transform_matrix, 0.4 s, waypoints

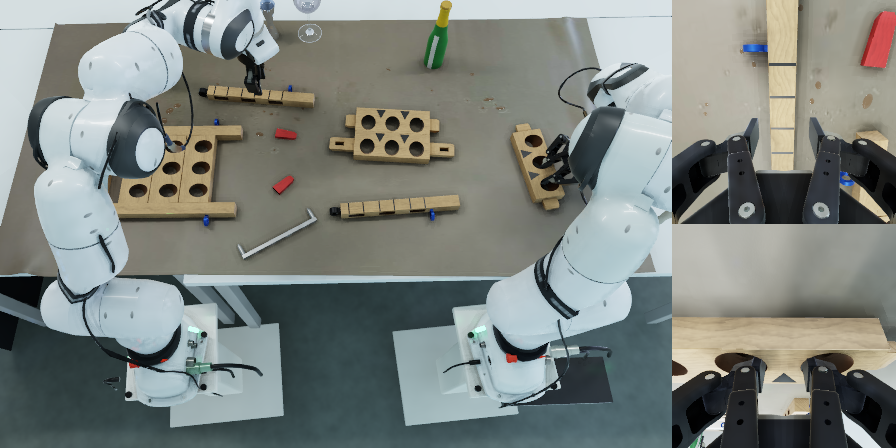R 382 -529 19, -8 57 -82, -99 -16 -1, 33. L 639 198 70, 0 0 -100, -99 11 0, 52. Camera -228 -16 1160, 39 1 -92, -1 -100 -2
right matrix: 0.132 -0.988 -0.083 0.382 -0.809 -0.156 0.567 -0.529 -0.573 -0.007 -0.820 0.019; gripper: 0.033
left matrix: -0.111 -0.994 0.001 0.639 -0.994 0.111 -0.001 0.198 0.001 -0.001 -1.000 0.070; gripper: 0.052

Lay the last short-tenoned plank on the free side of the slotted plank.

right matrix: 0.511 -0.855 -0.089 0.381 -0.733 -0.488 0.474 -0.488 -0.449 -0.176 -0.876 0.158; gripper: 0.000
